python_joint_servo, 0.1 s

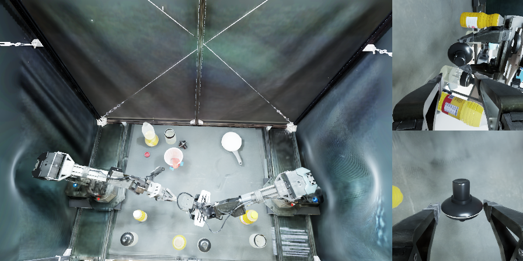R joints 16 10 13 -24 42 45, -85 7 127, 13 49 -86, 97 -23 2, 55. L joints -2 -20 59 43 -13 -128, -56 99 163, -19 -85 -49, -10 -48 87, 41. Camera -221 8 1250, 44 -1 -90, 3 -100 2
right.servo_j([0.282, 0.183, 0.228, -0.415, 0.727, 0.778])
right.gripper.move(0.055)
left.servo_j([-0.032, -0.344, 1.031, 0.753, -0.232, -2.228])
left.gripper.move(0.041)

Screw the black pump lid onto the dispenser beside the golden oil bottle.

right.servo_j([0.258, 0.186, 0.206, -0.434, 0.691, 0.776])
right.gripper.move(0.034)
left.servo_j([-0.041, -0.339, 1.020, 0.690, -0.247, -2.160])
left.gripper.move(0.040)
